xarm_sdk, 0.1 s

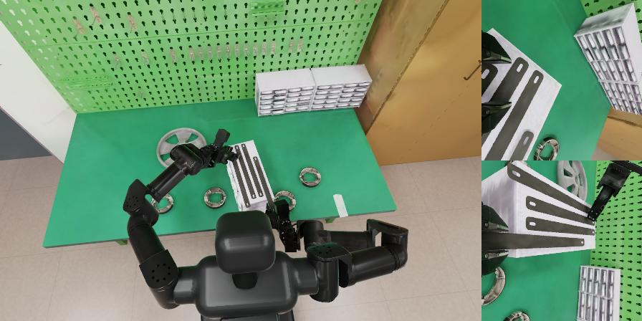R 334 -139 229, 84 17 -51, 20 -98 0, 23. L 616 10 240, 48 -61 -63, -74 -67 8, 46. Camera -119 5 1371, 52 -2 -85, -6 -100 -2
right.set_servo_cartesian([334.0, -139.2, 229.0, -179.7, -59.5, 11.2])
right.set_gripper_position(183)
left.set_servo_cartesian([615.7, 9.5, 240.2, 173.0, -50.4, -42.5])
left.set_gripper_position(363)

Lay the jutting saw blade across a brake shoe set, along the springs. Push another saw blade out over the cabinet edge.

right.set_servo_cartesian([329.2, -155.1, 250.6, -179.7, -60.1, 7.0])
right.set_gripper_position(0)
left.set_servo_cartesian([602.0, 7.2, 234.3, 172.3, -49.7, -42.1])
left.set_gripper_position(361)
